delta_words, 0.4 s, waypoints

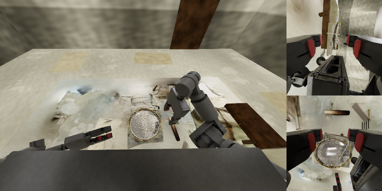R 233 697 396, 1 99 12, 20 12 -97, 106. L -267 794 288, 90 17 40, 17 -99 3, 106. Base. Camera 1124, 1 74 67, 100 -2 0

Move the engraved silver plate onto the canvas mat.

R left 13 down 22 away 3 tipaway 0 L right 14 down 16 away 12 tipaway 3 cw 3 tipright 2 B500500500
